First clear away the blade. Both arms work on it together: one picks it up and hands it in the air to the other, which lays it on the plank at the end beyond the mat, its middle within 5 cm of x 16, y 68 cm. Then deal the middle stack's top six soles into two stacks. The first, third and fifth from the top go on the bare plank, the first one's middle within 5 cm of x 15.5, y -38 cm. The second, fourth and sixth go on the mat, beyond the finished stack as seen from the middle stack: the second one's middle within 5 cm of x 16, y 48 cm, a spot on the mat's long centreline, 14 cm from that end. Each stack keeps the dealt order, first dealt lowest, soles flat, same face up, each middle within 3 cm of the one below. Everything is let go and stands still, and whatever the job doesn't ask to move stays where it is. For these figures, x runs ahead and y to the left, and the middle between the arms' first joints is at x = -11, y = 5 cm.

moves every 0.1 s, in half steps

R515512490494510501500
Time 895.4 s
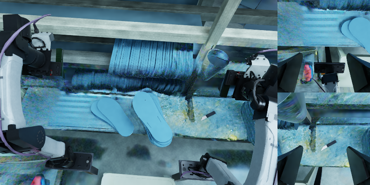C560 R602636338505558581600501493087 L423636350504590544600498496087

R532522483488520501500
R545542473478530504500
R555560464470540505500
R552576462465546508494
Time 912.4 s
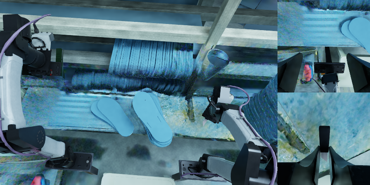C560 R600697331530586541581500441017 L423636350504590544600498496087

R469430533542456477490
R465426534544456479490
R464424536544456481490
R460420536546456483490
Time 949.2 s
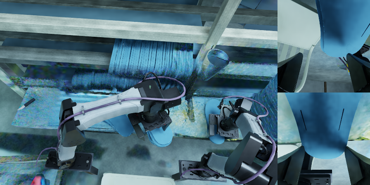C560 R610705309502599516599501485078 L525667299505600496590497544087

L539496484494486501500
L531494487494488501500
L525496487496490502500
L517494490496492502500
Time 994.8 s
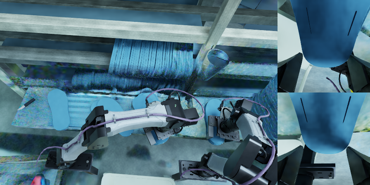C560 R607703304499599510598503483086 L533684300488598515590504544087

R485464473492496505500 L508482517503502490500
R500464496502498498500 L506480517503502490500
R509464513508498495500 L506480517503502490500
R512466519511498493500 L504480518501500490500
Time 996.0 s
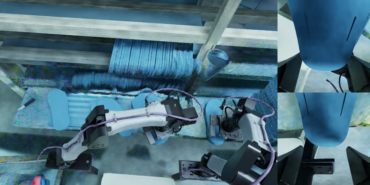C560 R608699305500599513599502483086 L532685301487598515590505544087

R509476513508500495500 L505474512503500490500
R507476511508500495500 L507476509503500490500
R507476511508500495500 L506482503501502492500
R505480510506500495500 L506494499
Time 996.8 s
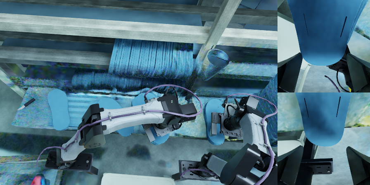C560 R609696307503599517599500483086 L533681303492598516590500543087

L500504498
L500504498
L500504498
L500504498
L500504498
L500504498
L500496498
L500488496
L501486488
L500484482
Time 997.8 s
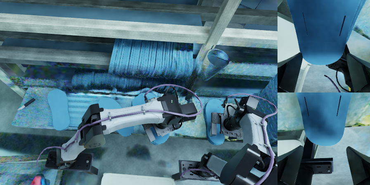C560 R609696306502599516599500483086 L534680303493598516590499543087

L500488478
L498490480
L499490476
L499490474
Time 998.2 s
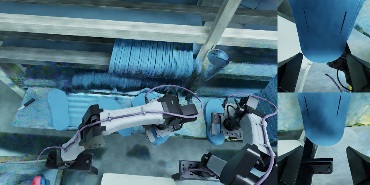C560 R609696306502599516599500483086 L534680302493598516591500542087

L499490472
L499490476
L498490482
L499490488
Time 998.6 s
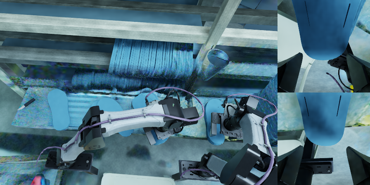C560 R609696306502599516599500483086 L534680300492598516591500542087

L499492490
L499490490
L499490490
L499494490
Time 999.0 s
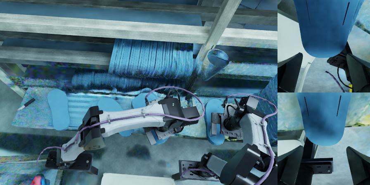C560 R609696306502599516599500483086 L534678300493598516590499543087

L497502490
L497506494
L500506498
L500506500
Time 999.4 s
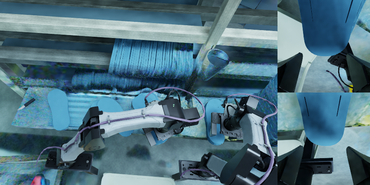C560 R609696306502599516599500483086 L533678298492598516590500544087

L500506500
L500506500
L500506502
L500506502
L500506502
L500506502
L500504502
L500504500
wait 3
L506506501502502498500
L512508503502506496500
L513512505502506496500
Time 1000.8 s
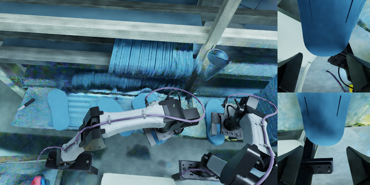C560 R609696306502599516599500483086 L534678298492598516590500544087

L511514507502504496500
L505516508
L503516510
L501510512502506498500
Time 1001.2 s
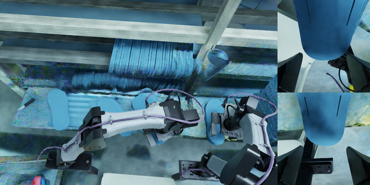C560 R609696306502599516599500483086 L534681298492598516590501543087

L500504518502506498500
L500498518502506496500
L496498523
L494498523502502498500
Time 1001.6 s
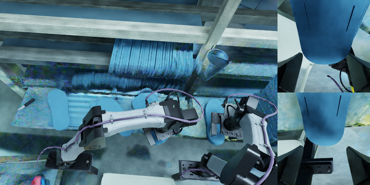C560 R609696306502599516599500483086 L533683300491598515591502542087

L494492521
L494490519502498496500
L494490515
L497488512
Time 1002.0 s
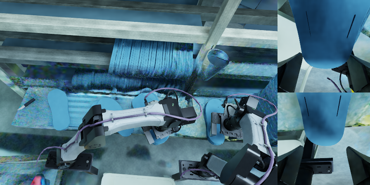C560 R609696306502599516599500483086 L532684301489598515590503543087

L499484510
L499482510
L499482510
L499482510
L499482508
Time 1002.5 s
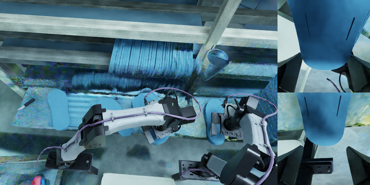C560 R609696306502599516599500483086 L532684302489598515590503543087

L500480504
L500480502
L500482502
L500490502
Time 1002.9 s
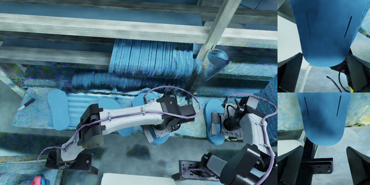C560 R609696306502599516599500483086 L532682302492598515590501543087

hold
hold
L500504502
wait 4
L500502500500500502460
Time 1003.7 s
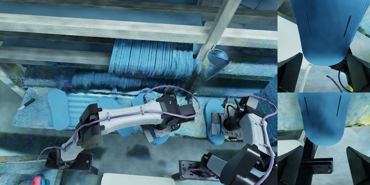C560 R609696306502599516599500483086 L532681302492598516590500543082

L500502500500500502460
L500502500500500502460
L500502500500500502460
L500502500500500502460
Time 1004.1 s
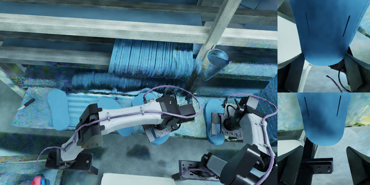C560 R609696306502599516599500483086 L532681302493598516590500543078

R499474492 L496482500
R498446484 L492460501
R498418478 L464460502
R497406470 L430476503500502504490
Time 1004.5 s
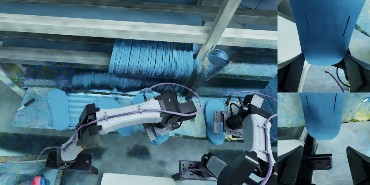C560 R610688306505598520598499482086 L531678303493599516590499543078

R492414463494496505500 L408488504499502508490
R487432457489496507500 L408480508
R484444459489494509500 L423476510503504492490
R484452465489494509500 L427484510503506492490
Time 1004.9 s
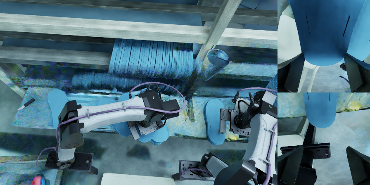C560 R611677303506598519598498481086 L514677303488598514590505543078

R485468473493494507500 L427490510503506492490
R488480481495494507500 L427494512503506492490
R488492485495496507500 L427496512503504494490
R491492489496496504500 L427496512503506494490
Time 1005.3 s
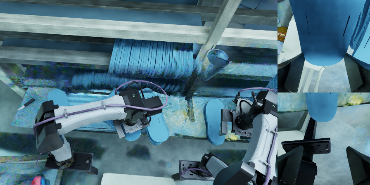C560 R610674301504598517598499482086 L501676305489598514591504542078

R493492493498496504500 L425500514503506494490
R493492495 L425502512503506494490
R496494496 L423504514503506494490
R496496498 L423506514503508494490
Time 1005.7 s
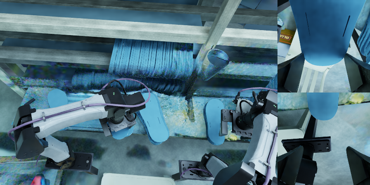C560 R609674300503599517599500483086 L487677306490599514591503542078

L427508514504508496490
L425510516504508496490
L425512516504508496490
L425512516504508498490
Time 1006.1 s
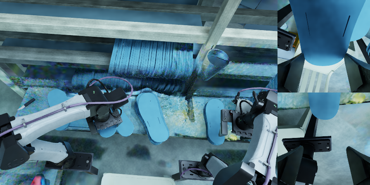C560 R609673300502599517599501484086 L473678309491599515591502542078

L425512516504510498490
L425514516504510498490
L425516516502510498490
L425516516502512498490
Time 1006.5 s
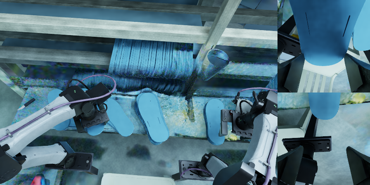C560 R609673300502599517599501484086 L459680311490598515590502543078

L425516516502514496490
L429518515502514496490
L429518514501516494490
L431518515501518494490
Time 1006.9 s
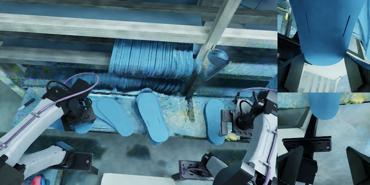C560 R609673300502599517599501484086 L447682314489598515590503544078

L435516517503518494490
L436516519503520494490
L434518521505520493490
L436520523505520493490
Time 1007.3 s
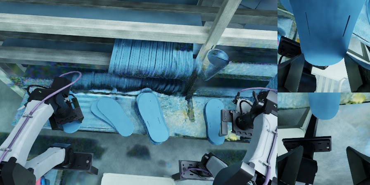C560 R609673300502599517599501484086 L431684315489599512590505544078

L436526527505520493490
L437532533507520493490
L441538534505520493490
L450548537505520493490
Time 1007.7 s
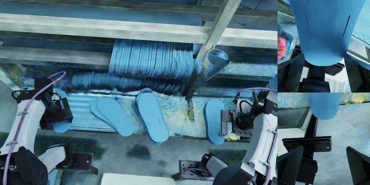C560 R609673300502599517599501484086 L419688317489599512591505542077

L460552540508518495490
L470552541510516495490
L476546541512512495490
L482534538512510495490
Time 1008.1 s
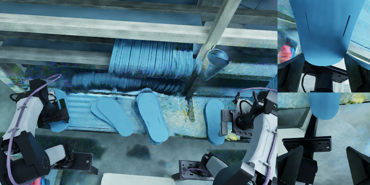C560 R609673300502599517599501484086 L413695319491599511592504538077

L488530535512508495490
L495530531510506495490
L499530526508506495490
L500528522508504495490
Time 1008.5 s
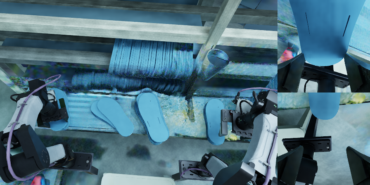C560 R609673300502599517599501484086 L411698322491599513593504536077

L498526522508504495490
L500526522508502495490
L500528522507502493490
L504522518505502493490
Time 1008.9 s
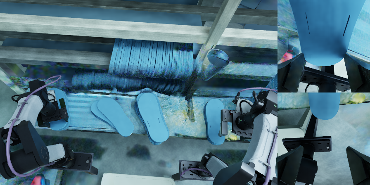C560 R609673300502599517599501484086 L409701323490599513593504536077

L504516516505502493490
L507512513506502495490
L507510513508502495490
L507510513505502493490
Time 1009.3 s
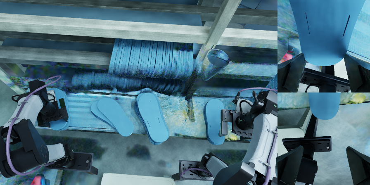C560 R609673300502599517599501484086 L409701323491599514593504536077

L507510511505502493490
L507510509506502495490
L505506506
L504504504
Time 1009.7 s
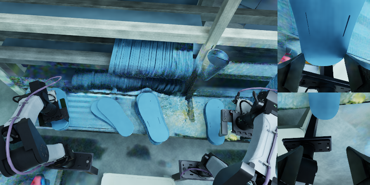C560 R609673300502599517599501484086 L410702324493599515593501536077

L500500504
hold
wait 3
L497504506502500502490
L494508515506500503490
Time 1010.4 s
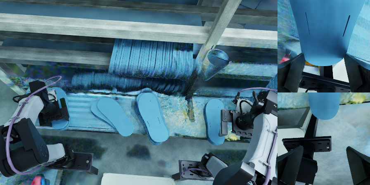C560 R609673300502599517599501484086 L410703325493598517594501535077

L497514506502500502490
L501518494496500498490
L503514492
L503508494
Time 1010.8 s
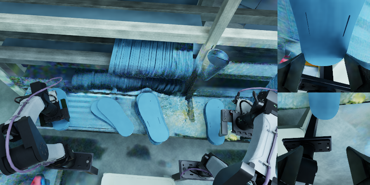C560 R609673300502599517599501484086 L410705325493598516594501535077

L500504498498500500514
L500502498500500500511
L500502498500500500510
hold
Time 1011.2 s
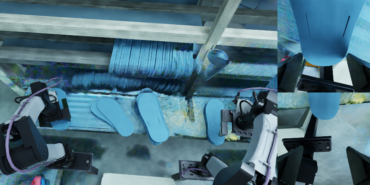C560 R609673300502599517599501484086 L410705325493598517594501535087

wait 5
L511492475489500495500
L521482450481500492500
L531474428473502489500
L535464416468502487500
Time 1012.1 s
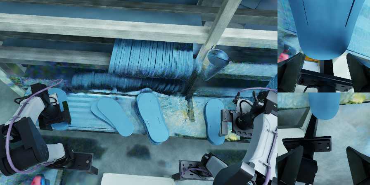C560 R609673300502599517599501484086 L412704319496600509594500535087

L534430418470502487500
L530398424473502489500
L514374460489502495500
L503368486500500500500
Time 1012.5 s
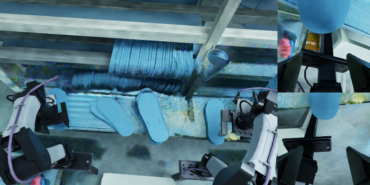C560 R609673300502599517599501484086 L414692314499600503594500534087

L496400500506500501500
L494434505506500503500
L495460507506500503500
L498472504
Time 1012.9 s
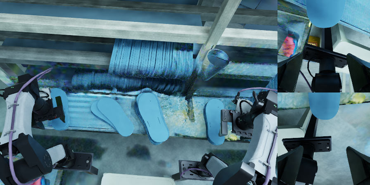C560 R609673300502599517599501484086 L413683316497600507594500535087

L495470511508500503500
L493470513511500505500
L492470517513500505500
L490470519513498505500
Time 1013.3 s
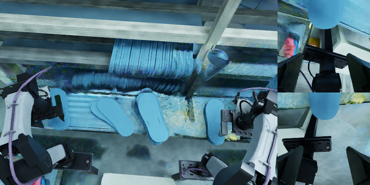C560 R609673300502599517599501484086 L412682317496600509594500535087

L488470523515498506500
L489470525515500506500
L489472525515500506500
L490474523515500506500
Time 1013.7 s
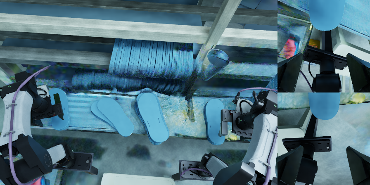C560 R609673300502599517599501484086 L412681318495599511594500535087

L492476519513500507500
L494476517511500505500
L494476517511500505500
L494476515511500505500
L494476515511500505500
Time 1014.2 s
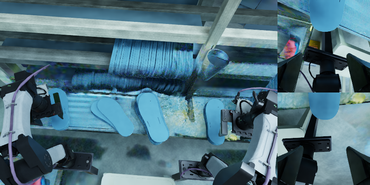C560 R609673300502599517599501484086 L411681319495599512594501535087

L495480513509500505500
L499488506506500503500
L500496502
hold
